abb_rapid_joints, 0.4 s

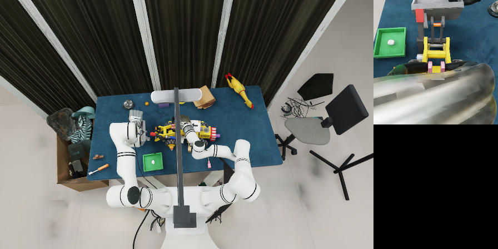R joints 57 -115 56 -95 169 -68 104, 446 57 156, -1 72 -70, 100 1 0, 24, tips -6 92 120, -20 114 148, -18 82 83, -33 77 73, -53 77 67. L joints -95 -84 36 -88 -3 49 14, 515 275 101, 3 -2 -100, 100 4 3, 4, tips -6 99 127, 14 104 154, 19 77 104, 39 77 99, 54 76 80. Camera -154 7 1356, 45 -3 -89, -6 -100 0
T_ROB_R: MoveAbsJ [57.0,-115.2,55.8,-95.3,169.1,-67.7,104.1], vmax, fine, tool0;
T_ROB_R: g_MoveTo 24.3;
T_ROB_R: Set_thumb [-5.6,91.5,120.3];
T_ROB_R: Set_index [-19.7,114.1,147.7];
T_ROB_R: Set_middle [-18.0,82.2,82.6];
T_ROB_R: Set_ring [-32.6,77.3,73.1];
T_ROB_R: Set_little [-52.5,77.2,67.4];
T_ROB_L: MoveAbsJ [-94.5,-83.6,35.9,-87.7,-2.7,48.8,13.7], vmax, fine, tool0;
T_ROB_L: g_MoveTo 4.3;
T_ROB_L: Set_thumb [-6.3,99.1,127.1];
T_ROB_L: Set_index [14.5,104.4,154.2];
T_ROB_L: Set_middle [19.5,76.8,104.5];
T_ROB_L: Set_ring [39.0,77.0,98.8];
T_ROB_L: Set_little [54.2,75.6,80.5];

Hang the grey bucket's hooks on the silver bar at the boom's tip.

T_ROB_R: g_MoveTo 0.0;
T_ROB_R: Set_thumb [-5.8,91.1,121.0];
T_ROB_R: Set_index [-19.7,113.3,147.4];
T_ROB_L: MoveAbsJ [-97.9,-85.8,34.4,-86.9,-7.9,47.5,17.9], vmax, fine, tool0;
T_ROB_L: g_MoveTo 0.0;
T_ROB_L: Set_thumb [-6.3,99.0,127.2];
T_ROB_L: Set_ring [39.0,76.9,98.6];
